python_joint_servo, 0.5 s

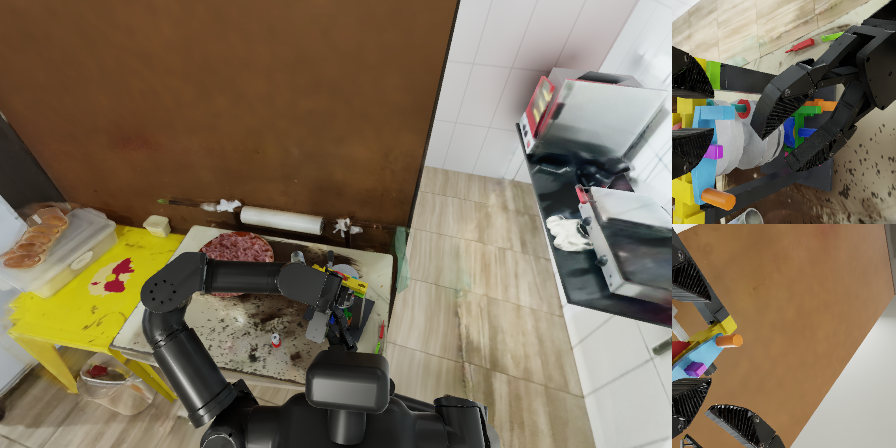R joints -18 -31 75 -115 43 29 -49, 389 57 239, 76 42 49, -18 -59 78, 64. L joints 46 143 69 -126 -11 -17 -63, 401 15 323, 48 -16 -86, 33 94 1, 25. Camera -121 26 1207, 68 1 -73, 4 -100 2
right.servo_j([-0.306, -0.542, 1.304, -1.999, 0.745, 0.505, -0.857])
right.gripper.move(0.064)
left.servo_j([0.805, 2.500, 1.205, -2.201, -0.193, -0.297, -1.095])
left.gripper.move(0.025)

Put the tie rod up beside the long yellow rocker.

right.servo_j([-0.282, -0.708, 1.333, -2.164, 0.779, 0.556, -0.724])
left.gripper.move(0.026)
